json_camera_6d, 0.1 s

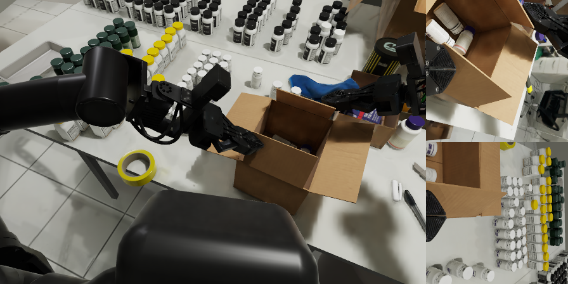R 295 -104 701, -71 1 70, 49 -71 50, 0. L 97 10 617, 82 32 47, 1 82 -58, 0. Camera 726, 0 -58 -81
{"right": {"position": [0.295, -0.104, 0.701], "rotation": [-0.503, -0.704, -0.502, 0.493, -0.711, 0.502], "gripper": 0.000}, "left": {"position": [0.097, 0.010, 0.617], "rotation": [0.569, -0.482, -0.666, 0.014, 0.816, -0.578], "gripper": 0.000}}

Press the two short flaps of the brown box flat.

{"right": {"position": [0.275, -0.059, 0.697], "rotation": [-0.505, -0.706, -0.498, 0.489, -0.709, 0.509], "gripper": 0.000}, "left": {"position": [0.119, -0.006, 0.657], "rotation": [0.572, -0.484, -0.662, 0.014, 0.813, -0.582], "gripper": 0.000}}
